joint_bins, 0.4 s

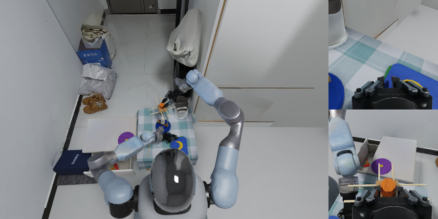R joints 44 71 -90 49 73 1 -76, 591 15 325, -19 68 -71, 97 25 -1, 32. L joints 15 -56 46 -88 -53 27 13, 475 -89 32, 24 -72 -65, -89 -43 15, 18. Camera -81 20 1327, 54 -1 -84, -5 -100 -2

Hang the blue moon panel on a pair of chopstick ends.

129 129 124 128 132 130 128 0 118 124 142 130 125 126 120 44
